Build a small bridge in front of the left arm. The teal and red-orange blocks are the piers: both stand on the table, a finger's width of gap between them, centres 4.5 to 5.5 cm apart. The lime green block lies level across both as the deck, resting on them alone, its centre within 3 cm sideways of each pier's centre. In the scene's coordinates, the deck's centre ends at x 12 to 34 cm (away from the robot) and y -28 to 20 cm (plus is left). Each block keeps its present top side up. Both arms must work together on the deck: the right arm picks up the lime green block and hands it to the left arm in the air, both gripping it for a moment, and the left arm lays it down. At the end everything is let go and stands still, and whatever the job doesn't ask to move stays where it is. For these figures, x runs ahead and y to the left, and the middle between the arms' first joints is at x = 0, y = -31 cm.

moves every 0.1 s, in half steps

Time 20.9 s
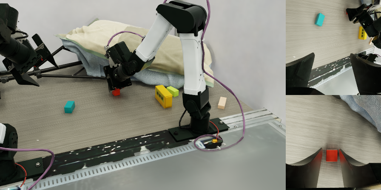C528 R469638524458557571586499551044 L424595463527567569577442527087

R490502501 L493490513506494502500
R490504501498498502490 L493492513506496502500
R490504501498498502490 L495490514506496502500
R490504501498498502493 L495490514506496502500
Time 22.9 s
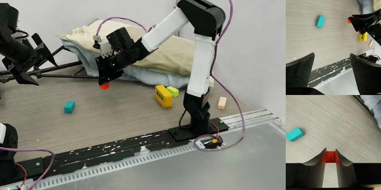C528 R459622508432555548559503581024 L423594464525567570577442528087

R398514379504390496490 L498494506
R401524407508410499490 L498494506
R405526434510430505490 L498494506
R444550453504454498490 L498494506
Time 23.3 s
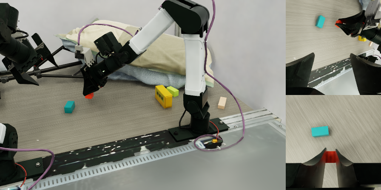C528 R443628495419557514517500599024 L423594464525567570577442528087

R479570462499470492490 L498494506
R500550472497482494490 L498494506
R502524478498488498490 L500496504
R502506480498490502490 L500496502
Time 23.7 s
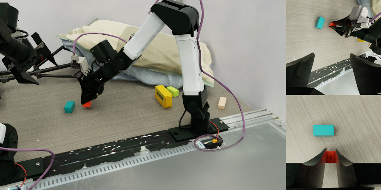C528 R442635493420560508510499600024 L423594464525566571576442527087

R501504482498492502490
R504506480496492500490
R505508482496494500490
R505508482496494500490
R505508482496494500490
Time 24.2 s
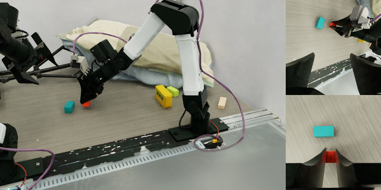C528 R441634493419559508509499600024 L423594464525566571576442527087

R505508482496494498490
R507510483496494498490
R507510483496494498490
R507510483496494498490
R507510483496494498490
R498510476494496498490
R487512469494500498490
R491526463493498493490
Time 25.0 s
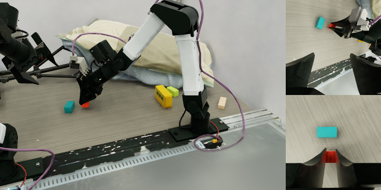C528 R440635490419559505507500600024 L423594464525566571576442527087

R499538468493500491490
R503530486495504494490
R504518496496506498490
R496498506500504502490
